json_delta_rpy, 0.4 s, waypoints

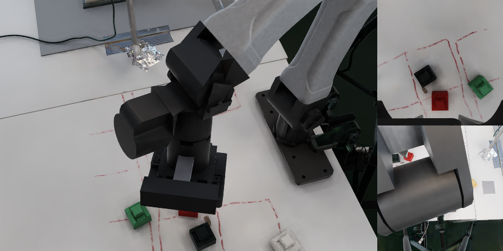R 215 69 64, 13 30 -94, 91 -42 -1, 54. Camera 310 375 721, -16 -52 -84, -96 29 0

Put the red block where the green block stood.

{"arm": {"position": {"x": 4.3, "y": 12.0, "z": -43.4}, "rotation": {"roll": 0.3, "pitch": -0.3, "yaw": 1.3}}}
